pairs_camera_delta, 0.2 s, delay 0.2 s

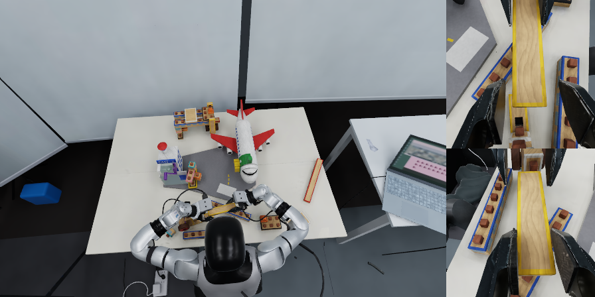R 28 265 1053, -83 45 33, -25 -82 51, 31. L -51 284 1041, 71 22 67, 24 82 -52, 51. Camera 1153, -2 -52 -85

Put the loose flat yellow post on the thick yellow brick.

R: rotation rx=-0.1 ry=+0.0 rz=+0.1 grip=-12 | L: position x=-1 y=-1 z=+2 rotation rx=+0.2 ry=-0.2 rz=-0.1 grip=-2
